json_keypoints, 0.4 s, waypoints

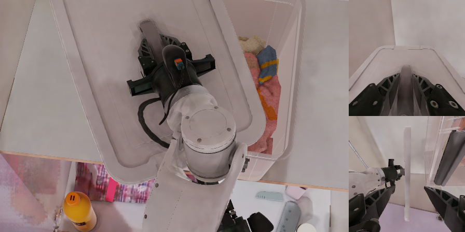R 438 24 274, 84 49 23, 20 11 -97, 70. L 633 137 369, 83 48 -29, 50 -87 0, 24. Camera 120 14 1210, 41 7 -91, 17 -99 0
{"right": {"points": [336.4, -34.1, 247.3, 428.8, 19.4, 318.3, 446.7, 29.1, 230.6]}, "left": {"points": [533.5, 79.7, 403.6, 643.9, 118.1, 368.6, 622.0, 156.1, 368.9]}}

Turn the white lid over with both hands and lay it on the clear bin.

{"right": {"points": [354.9, -15.0, 258.0, 451.0, 40.4, 310.4, 460.9, 46.7, 260.5]}, "left": {"points": [533.4, 79.8, 403.5, 638.0, 128.4, 368.7, 628.0, 145.8, 368.8]}}
